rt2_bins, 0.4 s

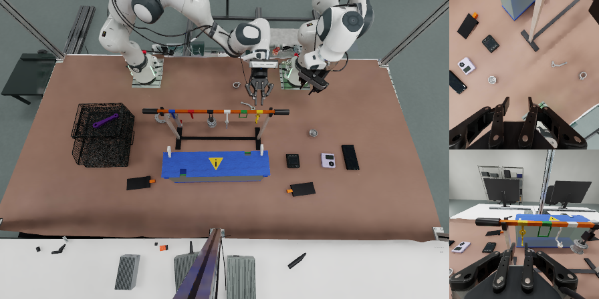R 387 188 301, 90 2 -44, 2 -100 1, 26. L 292 436 279, 0 0 -100, -65 -76 0, 48. Camera 868 27 1050, -31 0 -95, -1 100 0

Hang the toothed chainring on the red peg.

0 128 128 128 128 128 128 179 128 128 128 128 128 128 114
